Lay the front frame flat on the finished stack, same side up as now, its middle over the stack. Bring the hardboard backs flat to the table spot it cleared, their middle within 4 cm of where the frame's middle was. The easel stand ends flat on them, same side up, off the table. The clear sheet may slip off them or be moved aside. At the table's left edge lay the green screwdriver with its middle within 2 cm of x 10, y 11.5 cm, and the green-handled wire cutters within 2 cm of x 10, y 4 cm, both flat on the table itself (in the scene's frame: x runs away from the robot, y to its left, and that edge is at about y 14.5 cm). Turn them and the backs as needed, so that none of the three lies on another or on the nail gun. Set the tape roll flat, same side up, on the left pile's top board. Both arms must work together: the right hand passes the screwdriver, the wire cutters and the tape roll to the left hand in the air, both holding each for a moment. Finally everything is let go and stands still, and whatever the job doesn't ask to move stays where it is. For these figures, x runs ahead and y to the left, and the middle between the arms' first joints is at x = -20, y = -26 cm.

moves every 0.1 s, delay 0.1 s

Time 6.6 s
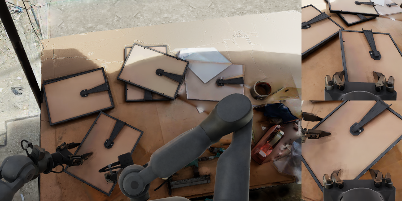C568 R464780290470593522590520539073e562691319 L433779313557570543577473442074e353688211

R510484555504498505500 L531487529500504497500
R519484570506500505500 L537487538500505497500
R525485576507500505500 L540489540499505497500
R528487578506499505500 L543492540499505497500
R530488577506500505500 L544495538499505497500
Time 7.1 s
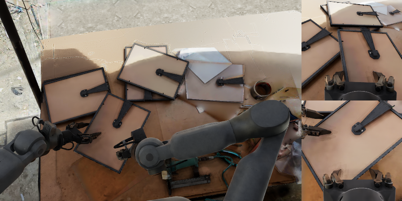C568 R474777314466591523586520547073e586685311 L442775336558570542576474440074e356685237

R530488577507500505500e541500471 L546496538499505497500
R529489573506498505500 L547495538499504496500
R527489570506497507500 L549495539499503496500e530497553
R526489569507496507500 L550495540500502497500e534497551
R525490566507494508500e515493485 L552494540500502497500
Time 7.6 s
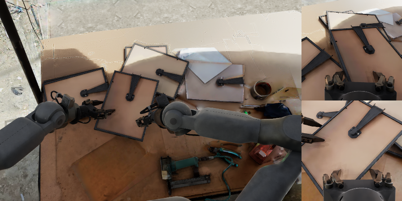C568 R491777348461588528582520554074e604685299 L456776361558570542576474440074e367685264

R523491563507492508500e508491491 L552494540500501496500
R523490563508492508500 L554495540499500496500
R521490563507493508500 L555494541499500496500
R517494556505493508500e490494510 L553495539500501496500
R512498551505493507500e484494516 L550496536501501496500
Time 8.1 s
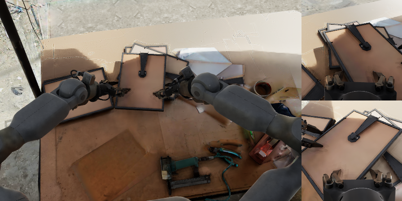C568 R508777381449580532573521565074e607684295 L471777385555570545579474444074e385688284

R502502537504494505500 L542502525500501496500e539504524
R495506525503496505500 L536506516500501496500e534504519
R486510509501496504500 L526509507500502497500
R484511501500496503500e487500511 L521509501500503497500
R488507497499497502500e491497508 L512506499500502498500
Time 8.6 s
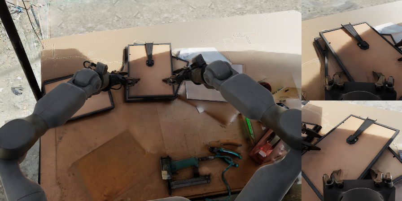C568 R517783397445576534570520568074e602685300 L479783398554570547580474446073e399691294

R494504497499498501500 L506503499
R501497501500500500500 L499497500500501499500
R508496501 L491496501500499500500e499490500
R513487498500499499500 L488488499500500501500e494483498
R519482494500498499500 L486481496501502502514
